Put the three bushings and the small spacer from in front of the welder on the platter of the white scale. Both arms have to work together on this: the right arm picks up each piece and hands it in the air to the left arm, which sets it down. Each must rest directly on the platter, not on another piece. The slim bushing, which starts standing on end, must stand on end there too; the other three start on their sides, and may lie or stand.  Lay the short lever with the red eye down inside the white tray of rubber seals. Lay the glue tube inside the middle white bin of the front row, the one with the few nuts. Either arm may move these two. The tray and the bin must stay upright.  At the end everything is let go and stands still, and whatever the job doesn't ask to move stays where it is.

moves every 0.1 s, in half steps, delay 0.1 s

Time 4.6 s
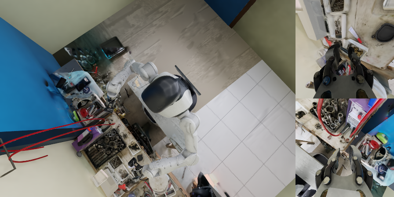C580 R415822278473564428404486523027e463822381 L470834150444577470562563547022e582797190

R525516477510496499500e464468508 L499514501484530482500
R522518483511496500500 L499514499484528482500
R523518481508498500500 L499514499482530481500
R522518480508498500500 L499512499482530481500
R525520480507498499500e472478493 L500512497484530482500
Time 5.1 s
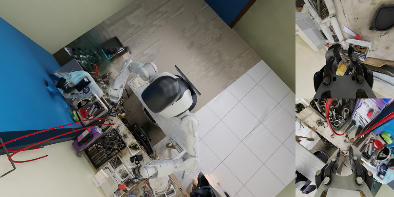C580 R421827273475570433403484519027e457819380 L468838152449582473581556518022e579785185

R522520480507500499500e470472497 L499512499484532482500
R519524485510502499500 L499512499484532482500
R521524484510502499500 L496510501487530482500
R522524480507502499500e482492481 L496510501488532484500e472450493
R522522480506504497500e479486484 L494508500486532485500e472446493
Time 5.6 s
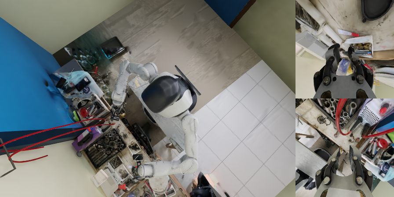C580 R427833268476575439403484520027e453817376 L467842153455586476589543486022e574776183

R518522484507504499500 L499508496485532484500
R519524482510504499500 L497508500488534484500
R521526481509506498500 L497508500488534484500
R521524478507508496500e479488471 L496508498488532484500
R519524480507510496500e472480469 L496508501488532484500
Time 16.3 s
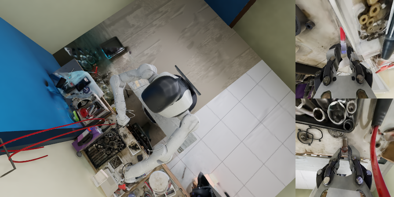C580 R432861250473593477425495566019e437802340 L461863155489599495499495400016e527771200

L503502500499500499485
hold
hold
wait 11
R504482504 L500478503
R510464507 L498456507
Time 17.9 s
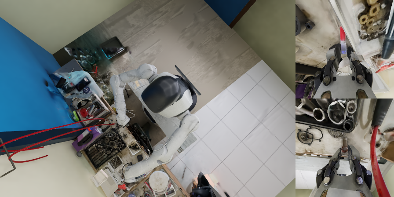C580 R432861250473593477426495567019e437802340 L462863156490599495499495400016e528770200

R519454497499496501490 L493446501501486507490
R526456484499492501490 L490450495501472513490
R534470466500490500490 L493468495501468516490
R532484455500488500490 L489478497502466517490
R532494452500488500490 L492484497505466517490
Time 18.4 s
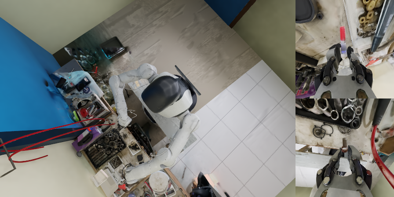C580 R438852247474593475422495563019e436798336 L461855155484598493519496402016e533761196

R532496455500488500490 L489484494505466517490
R533494453500488500490e506480454 L488484492504466516490
R532494452500488500490e505474452 L485482492504466516490
R528490453501488501490 L480482493505466517490
R530492453501488501490 L478482491505466517490
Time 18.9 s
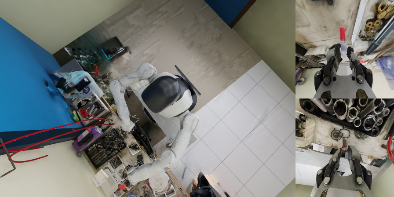C580 R446851235477594473416495554019e439795325 L459853153474596489549503413016e538759192

R533492453500490500490 L478484491506466516490
R533492453500490500490 L476486492508466517490
R530492453500490500490e516478455 L474484489508466517490
R532492452500490500490e516474455 L472484487508466517490
R528488453500490503490 L471484486508466517490
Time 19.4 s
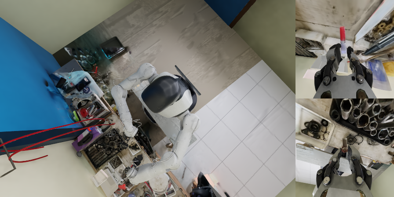C580 R454850223480594472412496547019e443793314 L453850150465593486572517433016e540760191

R530490453499490501490 L471486483508466517490
R533490453500490500490 L468486480508466517490
R533490453500490500490 L467486482508468517490
R533488453500490500490 L463486483509468519490
R533488453499490499490e528478463 L463488480511466517490
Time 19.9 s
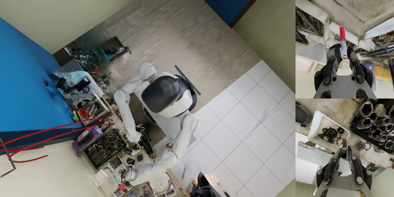C580 R461847212482594470408495539019e450790304 L446847145457588480586532459016e539765191

R533490453497490500490e528478463 L463488480511466517490
R529494455498490504490 L461488479512468519490
R524516467500492500490 L467506482511474517490
R515532481 L477520483507478513490
R507532493 L483520491504486507490
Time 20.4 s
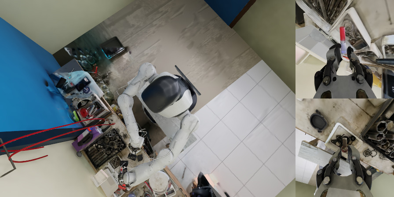C580 R468848202484593467405495532019e457787296 L438847139451584476587547486016e533772195

R507524496 L490516495501494504490
R504520499 L493516498
R503520500 L497516497
R503516500 L496512498
R503512500 L497508497
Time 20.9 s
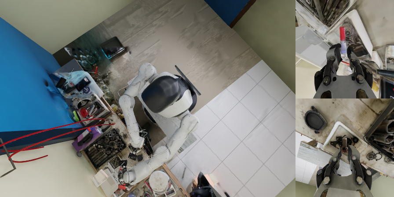C580 R468853201485593468405496532019e459790295 L437853138450583475587549491016e529778200

R503512500 L497508497
R501512499 L496508498
R501512499e501496499 L497510497
R503508500e500494497 L499504499
hold
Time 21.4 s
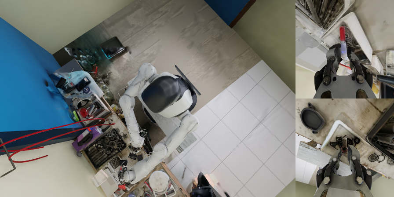C580 R469856201485593468405496532019e459791295 L437856138450583475587549491016e526781203

L497492497e496502504
L494490497e491502508
L494492497e493504510
L496494498
L497496500
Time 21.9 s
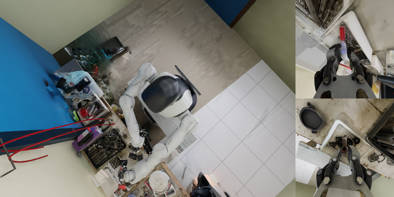C580 R469856201485593468405496532019e459790295 L437856138450583475587549491016e526782204

hold
hold
hold
hold
hold
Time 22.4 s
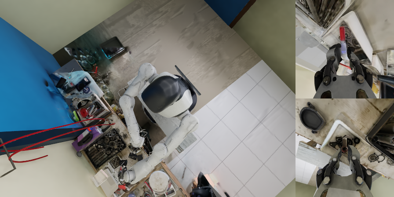C580 R469856201485593468405496532019e459790295 L436856138450583475586549491016e526781203

hold
R500500500499498501514 L500500500500500500514
R500500500499498501505 L500500500500500500508
L500500500500500500505
hold
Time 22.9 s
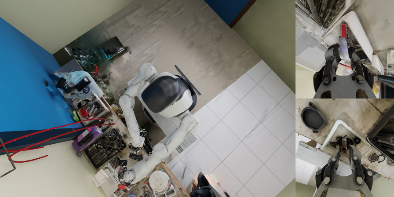C580 R469856201485593467405495531025e459790295 L436855138450583475586549491024e526781204

hold
hold
hold
R503468503 L506472503
R505434509 L511442506
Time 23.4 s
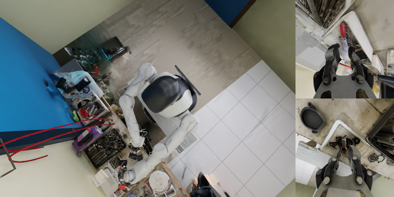C580 R469856202485593467405495531024e458790296 L437855138450583474587549491024e528780202

R488434525500502500500 L516428521512500508500
R470456541503504500500 L517440542522498512500
R458480552503504500500 L522460548526496514500
R458490552503504500500 L522470553530496515500
R458496555504506499500 L525478553533496516500
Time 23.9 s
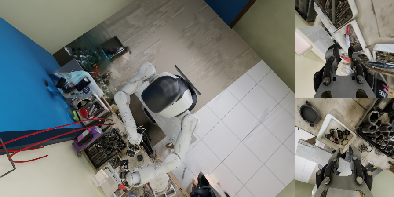C580 R463846211483594469406494533024e449785302 L441842146444582486583556502024e546770188

R459496556503506500500 L526480552532496514500
R459500559503504500500 L526482552532496511500
R462502559503504500500e464480549 L526480552534496510500
R465508559503504500500e467480550 L526480552534498510500
R463508561504504502500 L527482554535498509500
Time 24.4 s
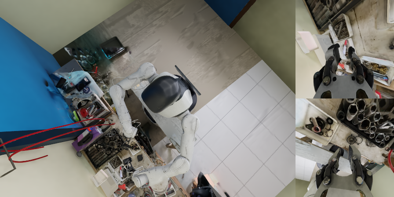C580 R453846225483595473407494537024e440783314 L448835159435576508575562523024e560770184

R472518564503506500500 L527482554536498507500
R479522563 L528482551535498509500
R486532562501504499500 L528482551535498506500
R490536560 L529482552535500503500e530494497
R487536560502504496500 L526480552535500503500e526492498
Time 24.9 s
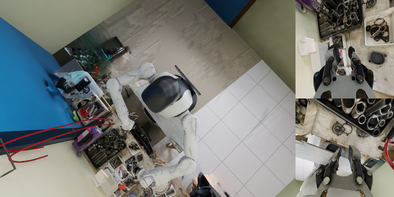C580 R447851241481595475409493541024e434784328 L454830172430565530571556544024e570771182

R483532562 L528482548534500501500
R469520555500502497500 L528482551534502501500
R458512552499502496500 L528484551537502502500
R447500543 L528482551535502500500
R443492536497502497500 L528484551534504499500
